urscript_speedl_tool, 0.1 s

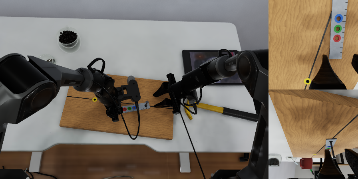R 118 772 319, -65 76 -6, 9 0 -100, 36. L -33 783 294, 13 99 3, 21 1 -98, 44. Camera 844, 4 91 42, 100 -4 0

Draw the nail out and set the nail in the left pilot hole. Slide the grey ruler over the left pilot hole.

speedl(in_tool([-0.003, -0.002, 0.029, 0.00, 0.00, 0.00]), a=5) # right
rq_move(166) # right
speedl(in_tool([0.000, 0.000, 0.000, 0.00, 0.00, 0.00]), a=5) # left
rq_move(141) # left
